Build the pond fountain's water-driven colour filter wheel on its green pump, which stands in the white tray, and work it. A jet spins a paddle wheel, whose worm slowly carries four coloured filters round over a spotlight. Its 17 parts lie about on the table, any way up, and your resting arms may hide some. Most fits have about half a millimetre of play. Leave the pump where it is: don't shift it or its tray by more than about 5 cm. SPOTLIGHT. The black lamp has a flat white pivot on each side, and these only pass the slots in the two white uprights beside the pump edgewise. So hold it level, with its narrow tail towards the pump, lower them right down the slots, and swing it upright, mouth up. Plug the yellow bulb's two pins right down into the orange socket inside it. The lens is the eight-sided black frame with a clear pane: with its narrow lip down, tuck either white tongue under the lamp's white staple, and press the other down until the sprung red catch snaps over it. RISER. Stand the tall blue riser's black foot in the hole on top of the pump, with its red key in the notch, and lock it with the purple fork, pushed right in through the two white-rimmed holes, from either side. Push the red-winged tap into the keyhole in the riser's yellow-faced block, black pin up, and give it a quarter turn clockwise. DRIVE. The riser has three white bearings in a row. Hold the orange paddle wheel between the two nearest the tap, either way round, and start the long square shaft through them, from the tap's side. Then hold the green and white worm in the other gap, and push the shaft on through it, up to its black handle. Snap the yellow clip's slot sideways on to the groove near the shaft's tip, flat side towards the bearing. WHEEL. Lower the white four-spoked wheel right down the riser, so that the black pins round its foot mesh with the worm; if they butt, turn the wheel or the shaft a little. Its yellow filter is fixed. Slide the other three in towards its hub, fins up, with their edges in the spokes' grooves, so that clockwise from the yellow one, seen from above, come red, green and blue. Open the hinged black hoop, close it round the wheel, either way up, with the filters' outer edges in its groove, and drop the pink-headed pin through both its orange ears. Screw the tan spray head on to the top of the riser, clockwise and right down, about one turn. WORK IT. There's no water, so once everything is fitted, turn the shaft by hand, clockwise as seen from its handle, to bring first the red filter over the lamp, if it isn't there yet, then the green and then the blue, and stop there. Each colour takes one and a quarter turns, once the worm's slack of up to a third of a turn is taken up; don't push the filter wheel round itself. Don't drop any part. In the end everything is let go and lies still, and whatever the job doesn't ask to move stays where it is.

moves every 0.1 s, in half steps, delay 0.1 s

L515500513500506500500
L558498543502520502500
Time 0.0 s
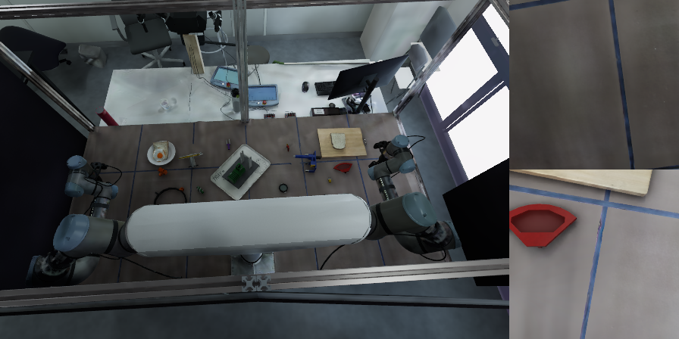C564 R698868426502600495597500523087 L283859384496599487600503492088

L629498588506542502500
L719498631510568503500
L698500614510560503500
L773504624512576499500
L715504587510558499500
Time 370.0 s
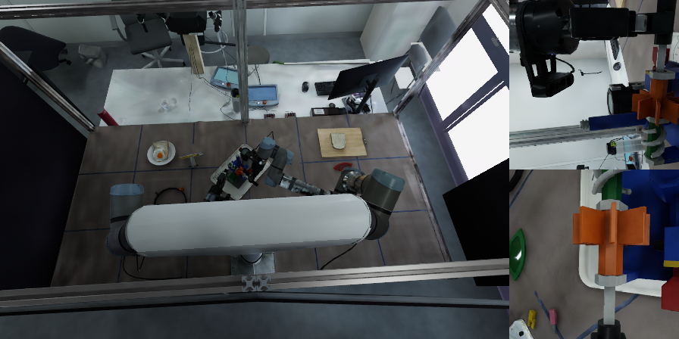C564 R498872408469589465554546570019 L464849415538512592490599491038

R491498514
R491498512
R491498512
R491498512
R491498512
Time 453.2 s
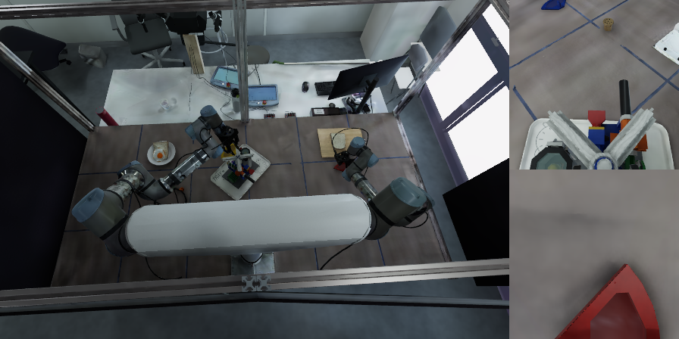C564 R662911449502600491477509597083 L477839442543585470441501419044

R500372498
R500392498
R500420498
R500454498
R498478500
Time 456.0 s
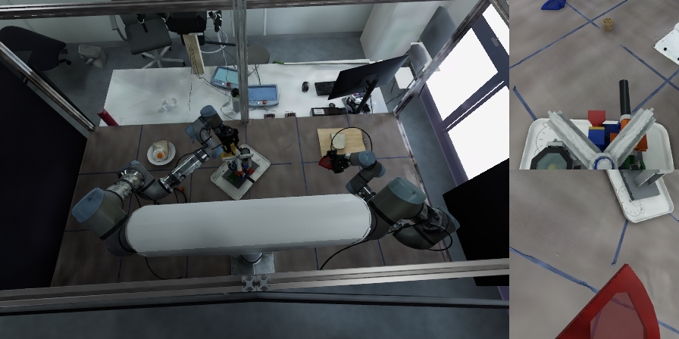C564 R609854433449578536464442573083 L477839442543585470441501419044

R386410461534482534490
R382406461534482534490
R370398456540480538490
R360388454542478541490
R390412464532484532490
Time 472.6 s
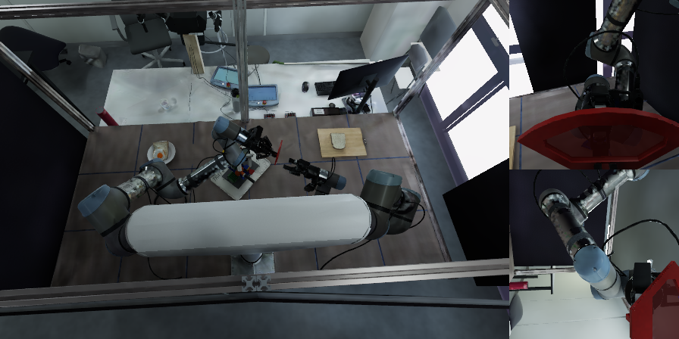C564 R542794402406479527520402493087 L532776405584549476472501404008

L498418500
L498452500
L498476500
L500490500
hold
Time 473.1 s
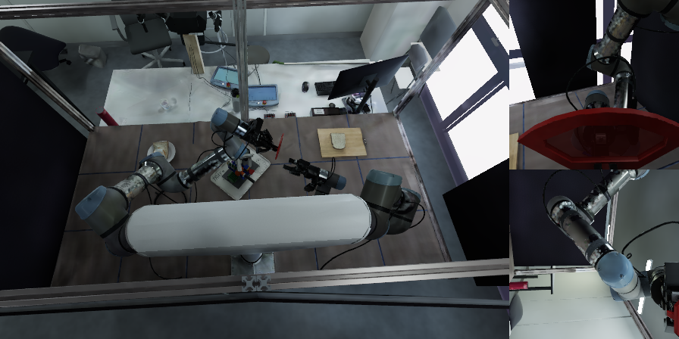C564 R542794402406479527520402493087 L532765405584549476472501404008

L500506500
L500508500
L500508500
L500508500
L500508500
L500508500
L500504500
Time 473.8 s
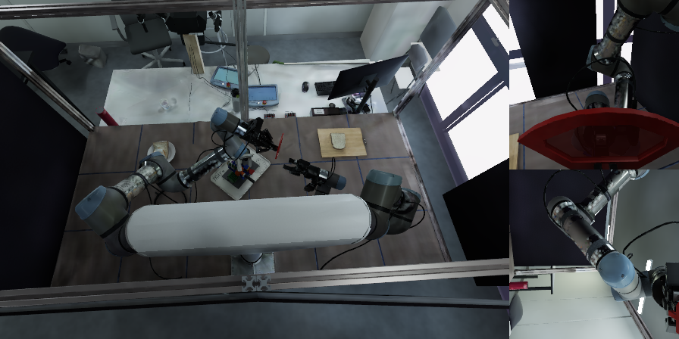C564 R542794402406479527520402493087 L532765405584549476472501404008

hold
hold
L502500504500498502492
L509508519496494504492
L520520541493488510492
L532536568489480515492
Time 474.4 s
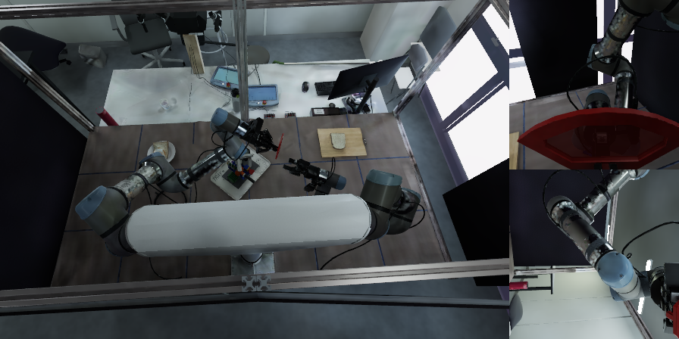C564 R542794402406479527520402493087 L532767408583550478474499403008

L542554597485470523492
L549574623480462531492
L548598645476454539492
L541622663473448547492
L526646674471444554492
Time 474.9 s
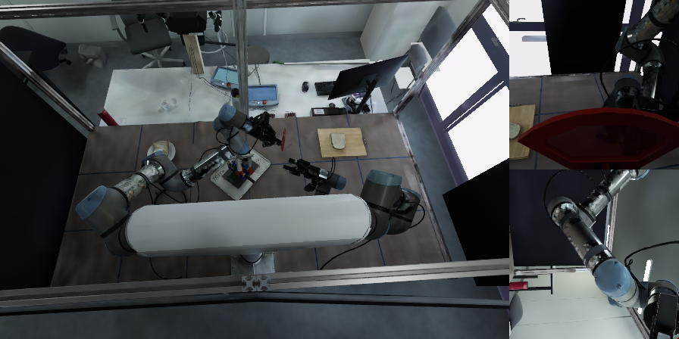C564 R542794402406479527520402493087 L538778424579560487493488401008

L508666677470442562492
L484684671468440570492
L457696658467440576492
L428702638465440580492
L399700614465442586492
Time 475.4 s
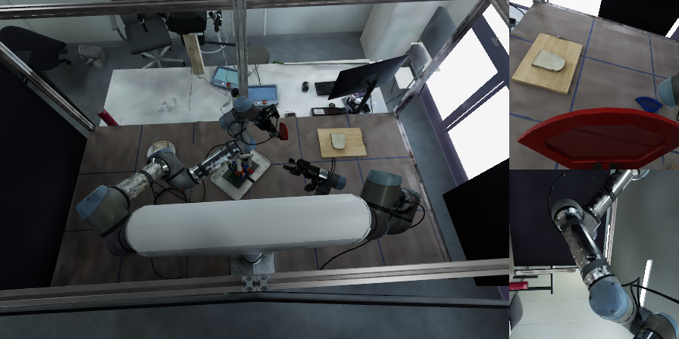C564 R542794402406479527520402493087 L536808452552585496534476409008

L375690587463446588492
L354676558463450590492
L340654527461456590492
L332630500461460586492
L331602476459464584492
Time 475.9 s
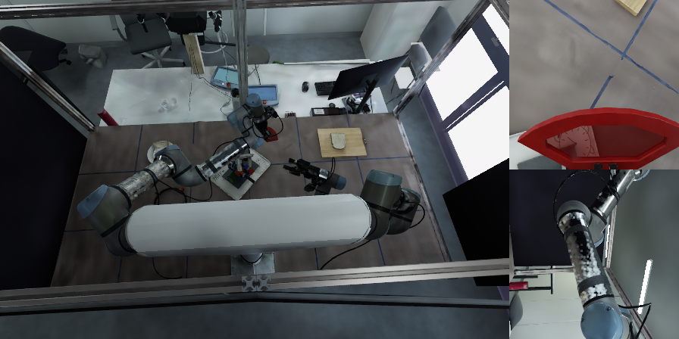C564 R542794402406479527520402493087 L514835461511598487565483426008

L336576460459468578492
L349550449462474570492
L365530444464478562492
L387514443469482552492
L411502451475486543492
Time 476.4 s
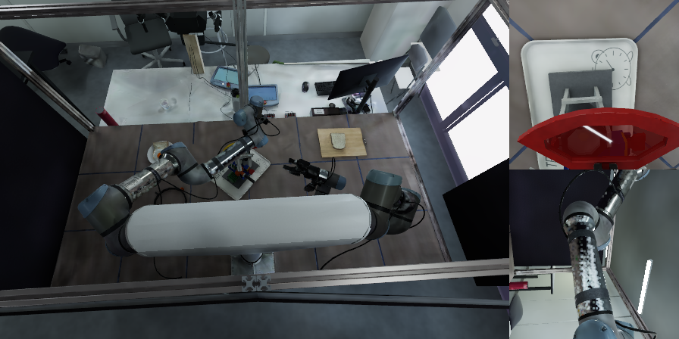C564 R542794402406479527520402493087 L492844454479592467579496439008

L438496462482490531492
L461494476489494519492
L481494485493496512492
L492494492496498506492
L498494496
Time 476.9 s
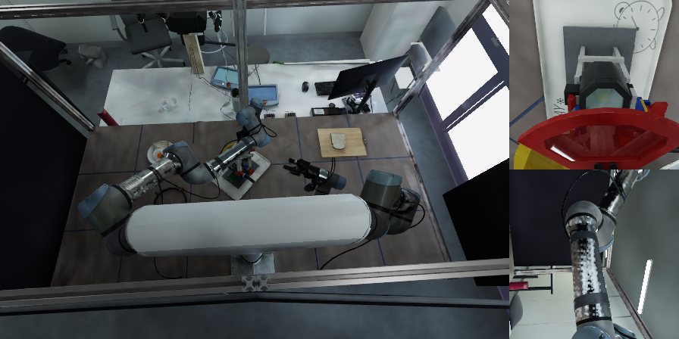C564 R542794402406479527520402493087 L485844450471587461581501441008

L502494498
L504494500
L504494500
L502496500
hold
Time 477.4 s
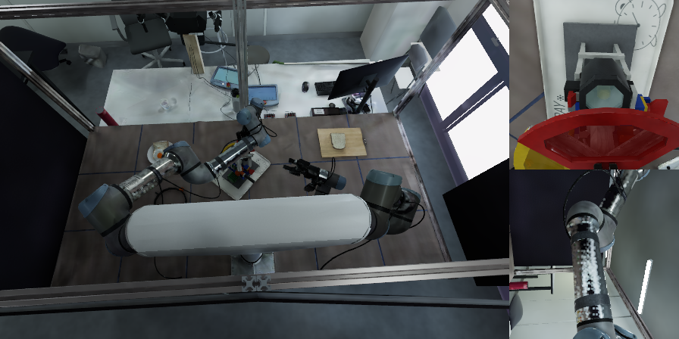C564 R542794402406479527520402493087 L486843450471587460581501442008

hold
hold
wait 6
L498510500
L498516500
L500516500
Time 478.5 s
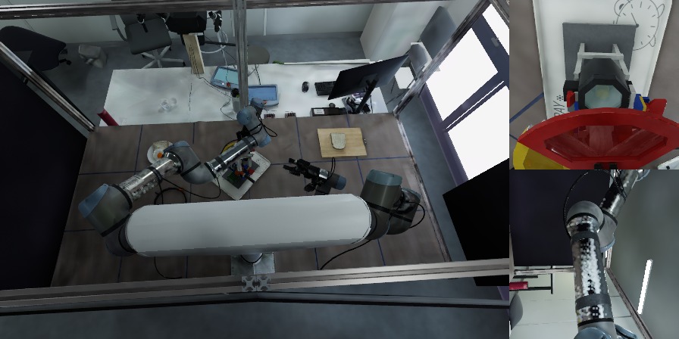C564 R542794402406479527520402493087 L486844450471587460581501442008

L500520500
L500520498
L502522496
L502520496
L502520496
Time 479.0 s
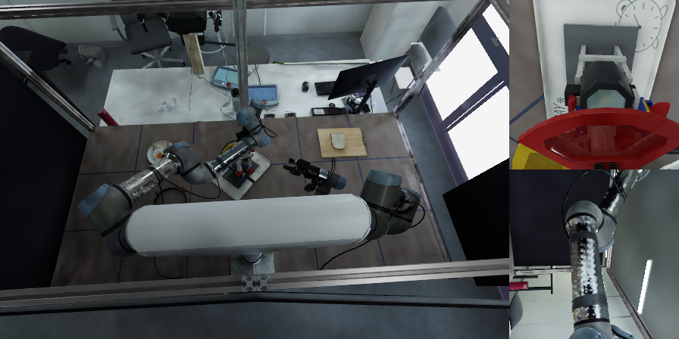C564 R542794402406479527520402493087 L485846450471587460581501442008

L502520496
L502518496
L502514496
L502512496
L502510496
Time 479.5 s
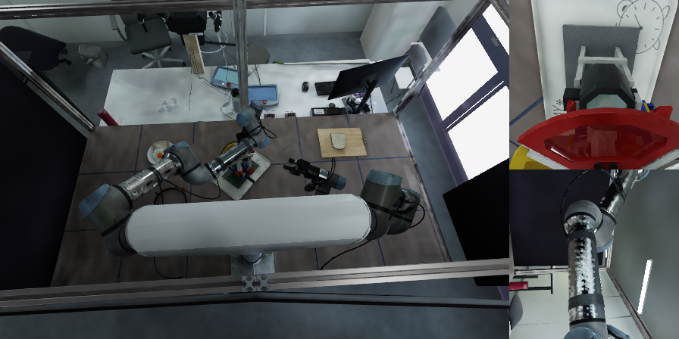C564 R542794402406479527520402493087 L485848450471587460581501442008

L502510496
L502510496
L500508494
L498506494
L498504494
